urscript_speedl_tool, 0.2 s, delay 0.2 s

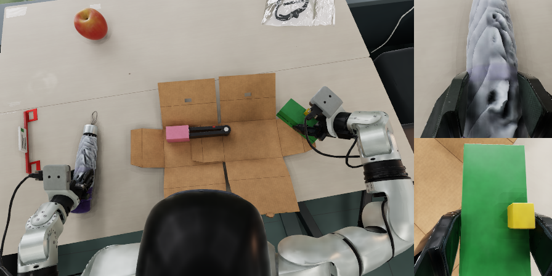R 247 596 242, -47 79 39, 69 5 73, 52. L -322 640 116, 0 64 77, 100 -1 1, 40. Camera 671, 0 95 31, 100 0 0

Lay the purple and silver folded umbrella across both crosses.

speedl(in_tool([0.052, -0.059, 0.054, 0.43, 0.00, -0.55]), a=5) # right
rq_move(131) # right
speedl(in_tool([0.000, 0.000, 0.000, 0.00, 0.00, 0.00]), a=5) # left
rq_move(169) # left
